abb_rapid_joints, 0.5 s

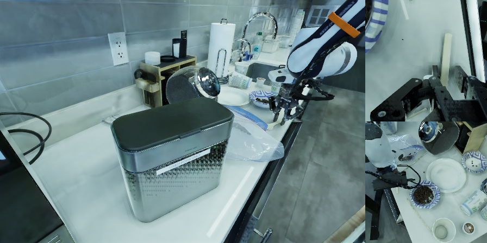R joints 6 4 -15 -148 2 152 -108, 442 -74 14, 1 -1 -100, -99 -12 0, 29. Camera 86 570 405, 74 -39 -55, -46 -89 2
MoveAbsJ [6.2,4.2,-15.3,-147.6,1.7,152.3,-107.8], vmax, fine, tool0;
g_MoveTo 29.4;

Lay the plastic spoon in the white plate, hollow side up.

MoveAbsJ [6.3,4.4,-15.4,-147.4,1.8,152.2,-108.1], vmax, fine, tool0;
g_MoveTo 0.0;
